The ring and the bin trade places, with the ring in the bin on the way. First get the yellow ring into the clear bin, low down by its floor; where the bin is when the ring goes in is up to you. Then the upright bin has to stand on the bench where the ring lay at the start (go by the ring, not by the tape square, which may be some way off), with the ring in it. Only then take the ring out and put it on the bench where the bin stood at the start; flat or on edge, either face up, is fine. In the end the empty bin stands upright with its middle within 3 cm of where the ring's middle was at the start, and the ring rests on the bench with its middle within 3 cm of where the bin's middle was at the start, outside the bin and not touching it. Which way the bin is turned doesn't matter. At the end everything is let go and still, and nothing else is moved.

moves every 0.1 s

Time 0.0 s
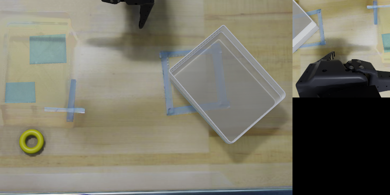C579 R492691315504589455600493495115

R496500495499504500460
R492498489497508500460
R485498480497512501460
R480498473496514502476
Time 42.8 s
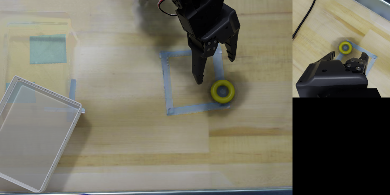C579 R528686297536583457578498562054

hold
hold
hold
hold
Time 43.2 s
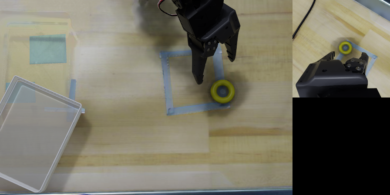C579 R528686297536583457578498562054

done
